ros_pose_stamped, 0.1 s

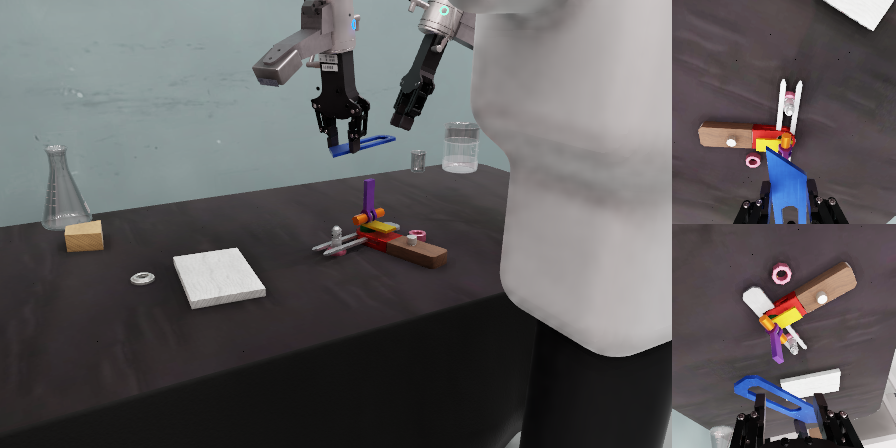R 468 -79 204, 5 39 -92, -95 29 7, 46. L 458 33 177, 9 -15 -99, 91 42 2, 34. Camera -321 454 366, 83 -44 -34, -46 -89 0
right_pose: {position: {x: 0.4677, y: -0.0785, z: 0.2042}, orientation: {x: -0.578, y: 0.790, z: 0.148, w: 0.138}}
right_gripper: {position: 0.0465}
left_pose: {position: {x: 0.4584, y: 0.0327, z: 0.1770}, orientation: {x: 0.537, y: 0.840, z: -0.038, w: 0.077}}
left_gripper: {position: 0.0339}

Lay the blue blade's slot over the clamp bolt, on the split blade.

right_pose: {position: {x: 0.4566, y: -0.0942, z: 0.2007}, orientation: {x: -0.477, y: 0.850, z: 0.168, w: 0.147}}
right_gripper: {position: 0.0473}
left_pose: {position: {x: 0.4440, y: 0.0348, z: 0.1741}, orientation: {x: 0.450, y: 0.888, z: -0.034, w: 0.083}}
left_gripper: {position: 0.0000}
